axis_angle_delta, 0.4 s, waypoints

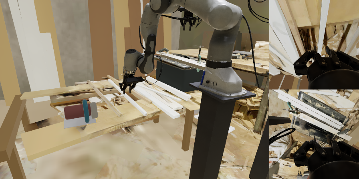R 671 28 658, -1 0 -100, 87 50 0, 51. L 515 631 213, 26 3 -96, -11 99 0, 44. Camera -658 980 723, 88 -31 -37, -33 -94 0

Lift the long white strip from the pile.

right position: 0.0 0.0 0.0; rotation: 0.52 0.36 -0.78 0.1; gripper: 5.0
left position: 0.4 0.2 -3.0; rotation: -0.02 -0.99 -0.13 0.2; gripper: 4.5
